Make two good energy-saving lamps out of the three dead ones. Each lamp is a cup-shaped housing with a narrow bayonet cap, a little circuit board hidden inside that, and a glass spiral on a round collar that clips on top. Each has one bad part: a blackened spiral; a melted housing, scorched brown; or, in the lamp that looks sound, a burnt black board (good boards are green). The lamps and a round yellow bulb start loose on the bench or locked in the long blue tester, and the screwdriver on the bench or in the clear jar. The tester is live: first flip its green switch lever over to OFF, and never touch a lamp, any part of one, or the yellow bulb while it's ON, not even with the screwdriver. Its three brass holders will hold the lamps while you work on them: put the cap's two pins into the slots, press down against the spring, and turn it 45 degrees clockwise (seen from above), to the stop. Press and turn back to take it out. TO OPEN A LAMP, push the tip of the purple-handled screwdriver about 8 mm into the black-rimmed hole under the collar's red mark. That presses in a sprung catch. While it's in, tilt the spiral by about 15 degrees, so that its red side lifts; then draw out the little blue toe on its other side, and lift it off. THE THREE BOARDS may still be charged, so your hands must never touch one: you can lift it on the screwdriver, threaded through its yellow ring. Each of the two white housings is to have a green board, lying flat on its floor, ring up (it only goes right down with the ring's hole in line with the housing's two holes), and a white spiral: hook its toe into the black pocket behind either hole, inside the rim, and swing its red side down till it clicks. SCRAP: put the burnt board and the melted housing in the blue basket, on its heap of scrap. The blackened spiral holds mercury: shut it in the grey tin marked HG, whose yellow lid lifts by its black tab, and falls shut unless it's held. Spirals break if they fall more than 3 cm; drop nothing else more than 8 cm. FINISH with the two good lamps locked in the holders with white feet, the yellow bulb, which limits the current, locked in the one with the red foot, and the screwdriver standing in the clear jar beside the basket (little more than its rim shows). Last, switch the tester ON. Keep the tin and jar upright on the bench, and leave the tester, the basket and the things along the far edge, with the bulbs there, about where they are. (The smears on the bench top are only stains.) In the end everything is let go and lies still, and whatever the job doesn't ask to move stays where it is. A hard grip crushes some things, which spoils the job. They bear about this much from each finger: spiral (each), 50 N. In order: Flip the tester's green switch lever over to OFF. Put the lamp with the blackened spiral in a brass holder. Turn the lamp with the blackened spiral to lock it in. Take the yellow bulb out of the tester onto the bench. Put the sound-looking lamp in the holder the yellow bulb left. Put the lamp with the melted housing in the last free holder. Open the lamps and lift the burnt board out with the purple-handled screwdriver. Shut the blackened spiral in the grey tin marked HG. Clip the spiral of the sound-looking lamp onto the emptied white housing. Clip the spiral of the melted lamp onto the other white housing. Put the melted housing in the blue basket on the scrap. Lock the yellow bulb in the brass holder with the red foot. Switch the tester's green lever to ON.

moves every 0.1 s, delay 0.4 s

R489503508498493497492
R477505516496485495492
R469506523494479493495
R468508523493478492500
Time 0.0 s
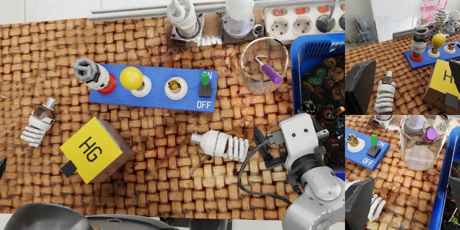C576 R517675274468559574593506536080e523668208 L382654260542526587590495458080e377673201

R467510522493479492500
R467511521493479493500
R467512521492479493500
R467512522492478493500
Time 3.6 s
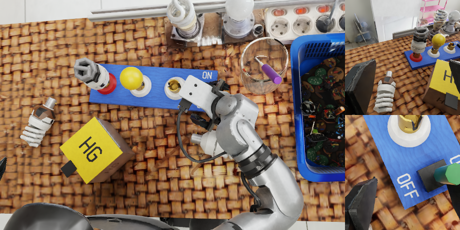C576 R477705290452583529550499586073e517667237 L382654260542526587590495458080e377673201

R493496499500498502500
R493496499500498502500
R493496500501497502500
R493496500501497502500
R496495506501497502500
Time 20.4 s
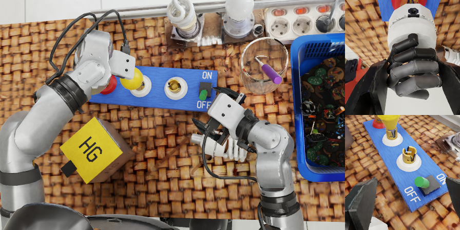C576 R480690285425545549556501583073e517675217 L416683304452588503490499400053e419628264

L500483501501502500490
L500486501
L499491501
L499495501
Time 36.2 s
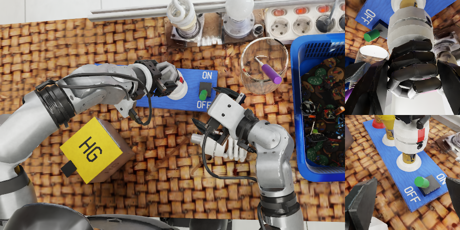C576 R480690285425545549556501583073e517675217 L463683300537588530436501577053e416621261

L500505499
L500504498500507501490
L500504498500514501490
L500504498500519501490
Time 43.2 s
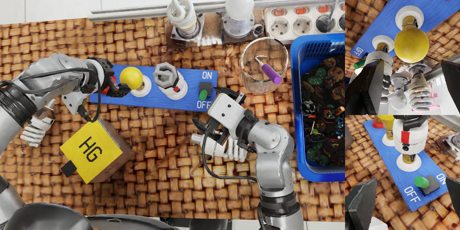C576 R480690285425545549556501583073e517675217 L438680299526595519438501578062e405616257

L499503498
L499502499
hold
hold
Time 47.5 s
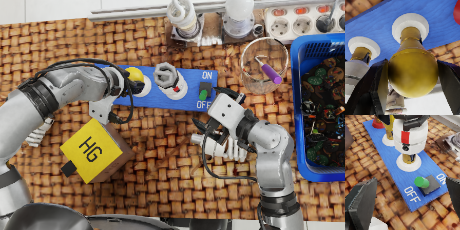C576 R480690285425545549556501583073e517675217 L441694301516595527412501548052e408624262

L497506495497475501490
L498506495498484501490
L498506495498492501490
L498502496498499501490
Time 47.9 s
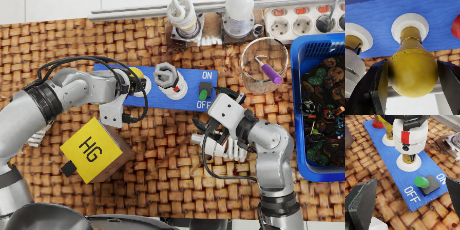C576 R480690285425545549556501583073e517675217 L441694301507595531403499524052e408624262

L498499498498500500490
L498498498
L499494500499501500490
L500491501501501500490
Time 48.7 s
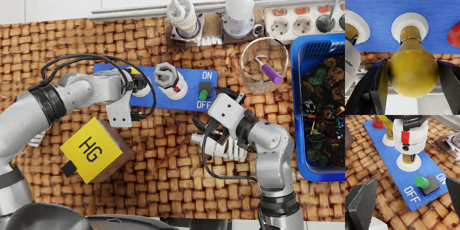C576 R480690285425545549556501583073e517675217 L441693301501595532400499505052e409624262

L500486501
L500486501500501500490
L500485501
L500485500500502499490
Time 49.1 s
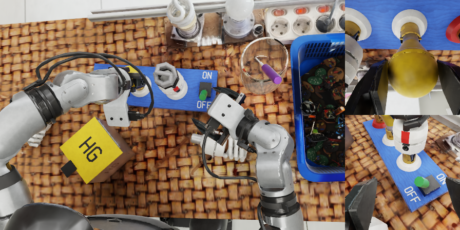C576 R480690285425545549556501583073e517675217 L441691301502595532400500507052e409623262

L501490500
L501494500
L502497501
L502497501
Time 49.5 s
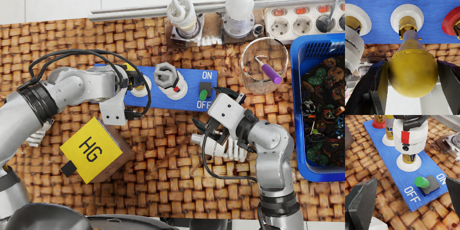C576 R480690285425545549556501583073e517675217 L440687301501595532400498509052e408621261

L502497501
L502497500
L501498500
hold
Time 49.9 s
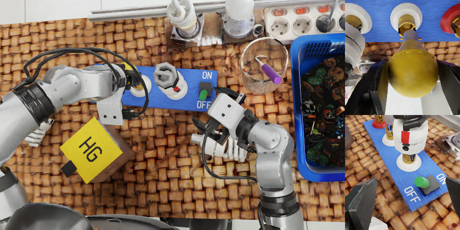C576 R480690285425545549556501583073e517675217 L440686301502595532400499510052e408620260

hold
hold
L495493500500494495490
L490488499499489490490
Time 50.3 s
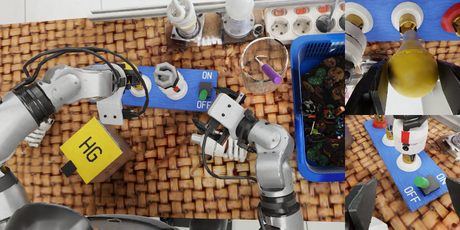C576 R480690285425545549556501583073e517675217 L440685301502595532401499510052e407620260

L487492498499485486490
L488502496498485486490
L492506496498490490490
L491507497498489489490
L489508497498487487490
L491507497498489490490
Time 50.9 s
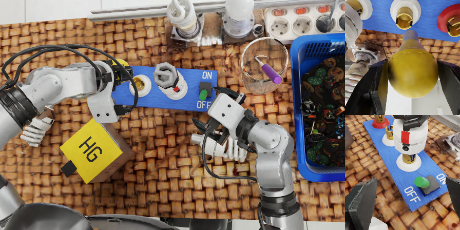C576 R480690285425545549556501583073e517675217 L436681302509594533401511496052e401619258

L493507496498489490490
L492507497498487488490
L488508497498482485490
L489509498498482485490
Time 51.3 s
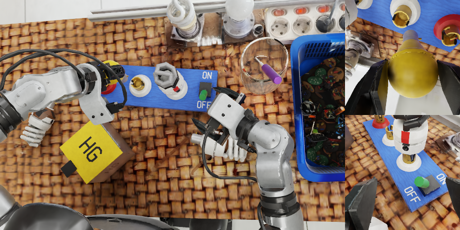C576 R480690285425545549556501583073e517675217 L432683302517592534405524481052e394620256

L491508498499481485490
L493508499499481485490
L494507499499481486490
L495507500498481486490
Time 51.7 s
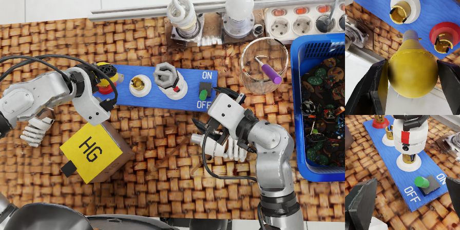C576 R480690285425545549556501583073e517675217 L428684301524590537415537464052e388622253

L496506500499480487490
L497505501499480487490
L497505501499480487490
L496505502499479487490
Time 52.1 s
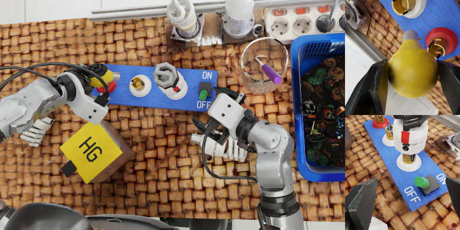C576 R480690285425545549556501583073e517675217 L424686302529585543433550445052e383624250

L497505502499479487490
L497504502499480488490
L496504502499480488490
L496503503500480488490
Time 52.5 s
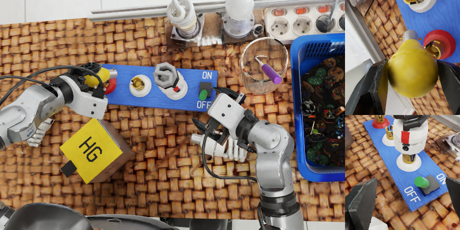C576 R480690285425545549556501583073e517675217 L421688303529582550458558430052e381626249

L495503504500479487490
L494502504500479487490
L492502506500480487490
L491501508500480488490
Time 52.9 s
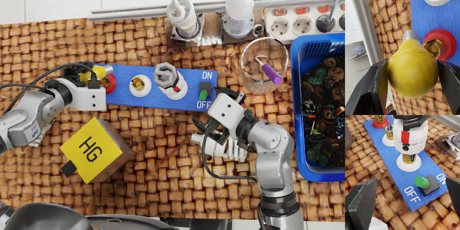C576 R480690285425545549556501583073e517675217 L418690304525578557486561422052e380629249

L489500509501480488490
L489500509501481489490
L493499507501486492490
L493499508501487492490
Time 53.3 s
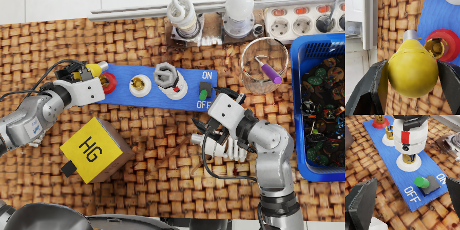C576 R480690285425545549556501583073e517675217 L415691306521575562515560422052e379631249

L492500509501486491490
L494500507501488492490
L494499509502486490490
L494500509503484489490
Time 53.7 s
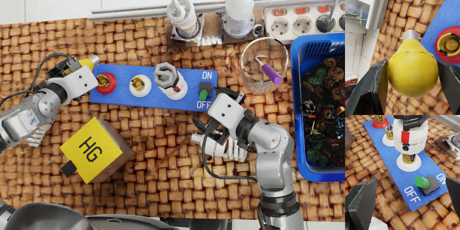C576 R480690285425545549556501583073e517675217 L410691309514573567538558428052e379633249

L493502511504480487490
L495502511504480487490
L497502511505480486490
L497502510506480486490
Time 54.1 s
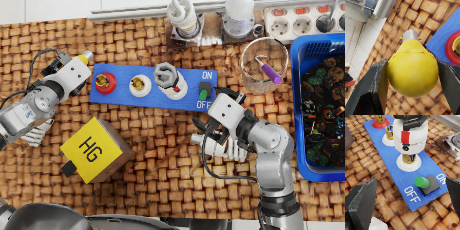C576 R480690285425545549556501583073e517675217 L406692311509572569556554437052e379634249

L497502509506480486490
L498502510507481486490
L498502510507481486490
L499502509507481486490
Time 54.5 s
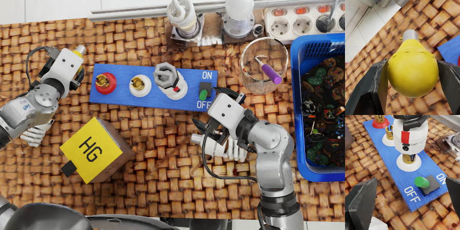C576 R480690285425545549556501583073e517675217 L402694314500569573577547456052e379637250

L501499507505487490490
L501499507505488491490
L500501506505488491490e501516501
L501502506505488491490e501518500
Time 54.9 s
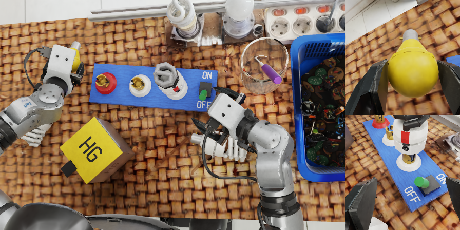C576 R480690285425545549556501583073e517675217 L400696317492565576591536479052e379641251

L501498507505488491490
L502494509506489492490
L501497507505490492490
L501500505504491493490
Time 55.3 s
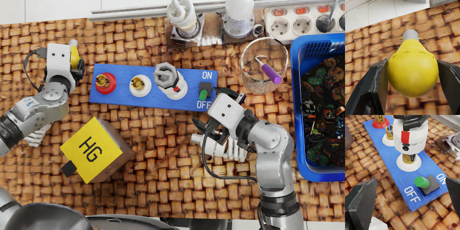C576 R480690285425545549556501583073e517675217 L399698318485563576596528496052e380645252

L501500504504492493490e501515499
L502500504504492493490e501517498
L502497506505492494490
L502493508506492494490
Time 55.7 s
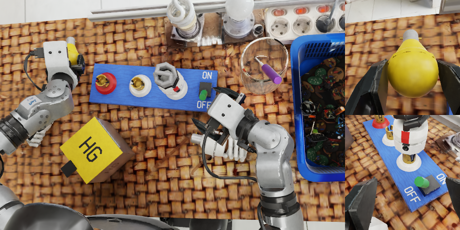C576 R480690285425545549556501583073e517675217 L398698320480561577597521508052e381649252

L501496506505493495490
L500499504504493494490
L501500503503492494490e504515498
L501500503503492494490e504517498
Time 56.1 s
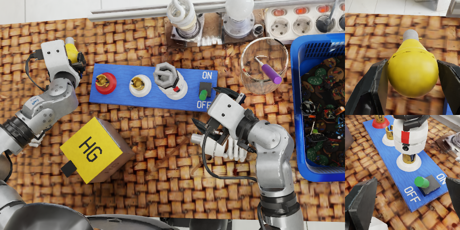C576 R480690285425545549556501583073e517675217 L397700321476560576597513521052e382654252

L501496506505492494490
L500493507506493495490
L501495504504496497490
L502496502502499498490
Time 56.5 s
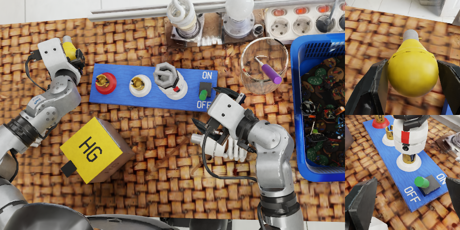C576 R480690285425545549556501583073e517675217 L396701322471560574595507531052e383657252

L504497501
L504497501
L505497501
L504498501
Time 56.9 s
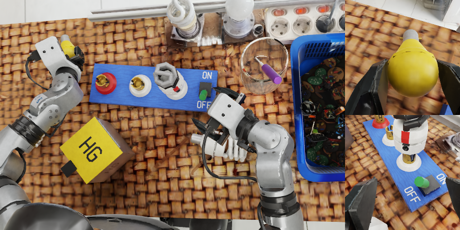C576 R480690285425545549556501583073e517675217 L395701323468559574592502539052e384660252

L503499500
L502499500
hold
hold
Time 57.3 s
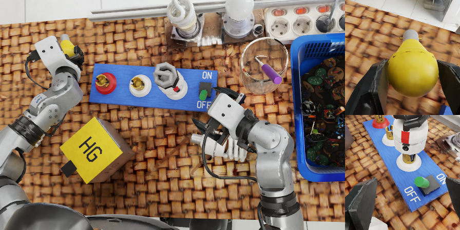C576 R480690285425545549556501583073e517675217 L395701324468559574592501539052e384660252

hold
hold
L499502500500499501490
L498503499501498501490
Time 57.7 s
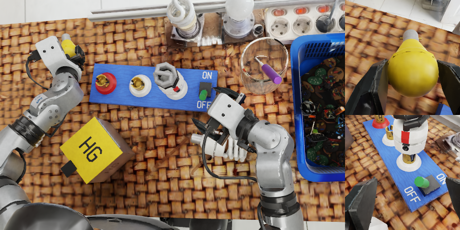C576 R480690285425545549556501583073e517675217 L396700324469559575592500538052e384660252

L497504499
L496505499500497501490
L497505499e504511498
L497506499500497501490e504513497
L496503500500497501490
L496500502501497501490
L497503500500497501490
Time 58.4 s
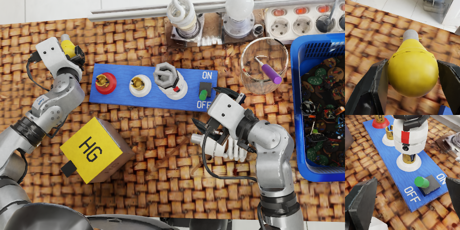C576 R480690285425545549556501583073e517675217 L396701323467558575592500540052e384661252

L498505499
L497505499500497500490
L497505498
L498505499500497501490e504509498
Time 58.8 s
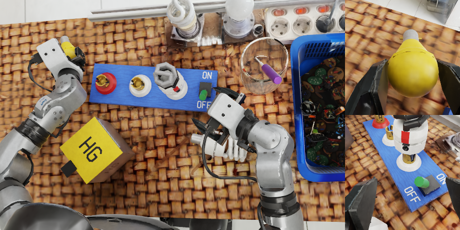C576 R480690285425545549556501583073e517675217 L395703323464558573590501543052e386664251

L497505499e504510497
L497504499500497501490
L495502500501497501490
L499504500
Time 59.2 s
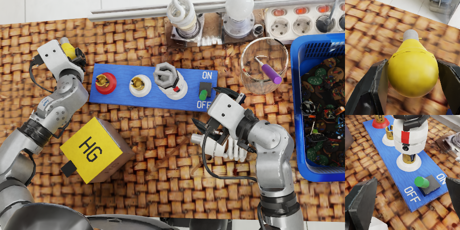C576 R480690285425545549556501583073e517675217 L394704323462558573589501546052e386665251

L499505499
L500506499
L501506500
L501506500
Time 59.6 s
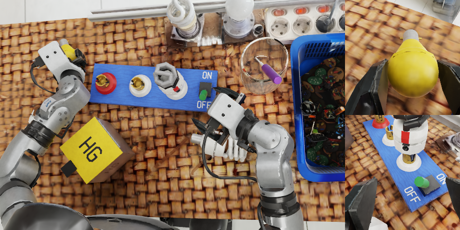C576 R480690285425545549556501583073e517675217 L393706323460557572587501548052e388668250

L501507499
L501507499
L502507499
L502507498
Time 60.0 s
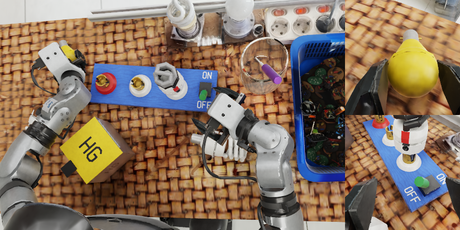C576 R480690285425545549556501583073e517675217 L392707322458557571587501550052e388669250

L502507498
L502507497497502501490
L500500500500500500490
hold
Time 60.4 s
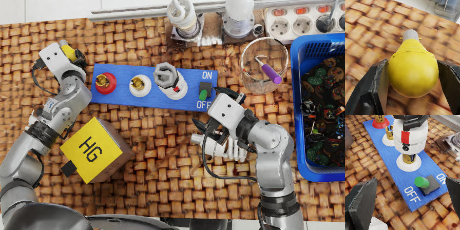C576 R480690285425545549556501583073e517675217 L392708323458556572586500550052e389669250

hold
hold
R503501495500498497500 L501501500500500500514
R507503490500496495500 L500501500500500500511
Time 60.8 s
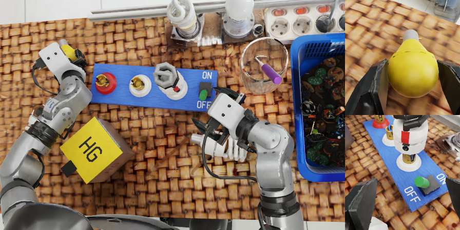C576 R480690285425545549556501583073e517675217 L392708323458555572586500550052e389669250

R508502490500496495500 L501501500500500500508
R508501490501495494500
R509502489501495493500
R509502490501496494500
R507500493501497496500 L502496497
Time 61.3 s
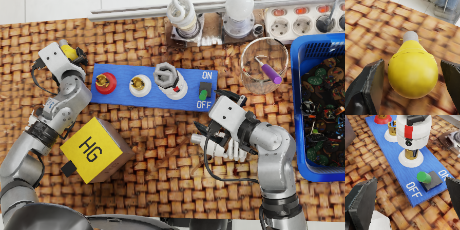C576 R481691283425547547554501584073e518674215 L392707323458555572586499551061e389669250

R505500495501498497500 L503490494
R505501496501498496500 L506486492
R505501496501498496500 L505486491
R506501496501498496500 L505486490
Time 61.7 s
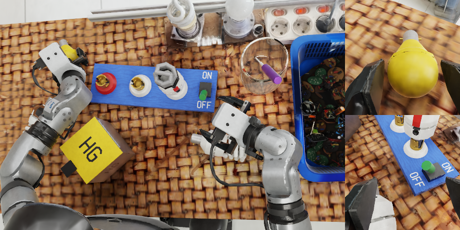C576 R484692279426551543549498587073e520672213 L392708323458555572586499551061e389669250

R506501495501498497500 L504486490
R505500496501499497500 L504488492
R506501496501499497500 L498490492498501497507
R506501495501498496500 L492493491497501495507
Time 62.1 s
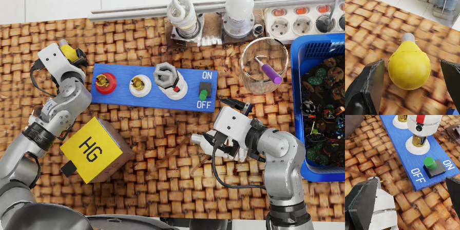C576 R485692278426553542547496588073e521671212 L394703321458555573587499550061e387668250

R507501494501498496500 L487493490497501494505
R507501494500498496500 L490493491497501493500
R507501494500498496500 L490492491498501493500e488498487
R505501496501498496500 L492494493498501494500e492501489
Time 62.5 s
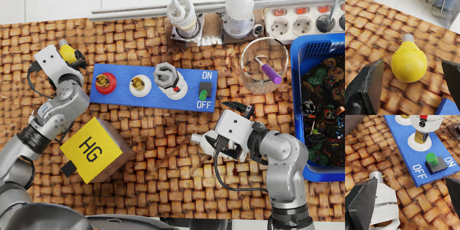C576 R486692276427555541545494589073e521670211 L394699318459556572587499550065e384666248

R507502494501497495500 L490493495501503492500
R508502492501497495500 L487490497504504489500
R510502490500496494500 L485491496505505487500
R508501493501498495500 L492493499504504489500
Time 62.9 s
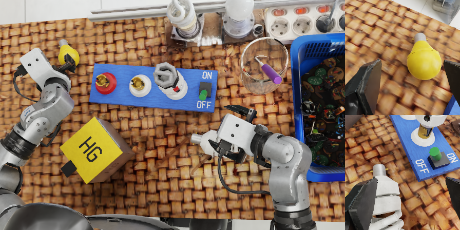C576 R488693274428557539543493590073e522669209 L390698315463561570587496550068e379664244

R509502492501497494500 L497490500508505489500e494506484
R510503490501496494500 L501489500511506488500e495510481
R509502491501496494500 L498486501511505490500
R511502490501496494500 L500483503513507491500
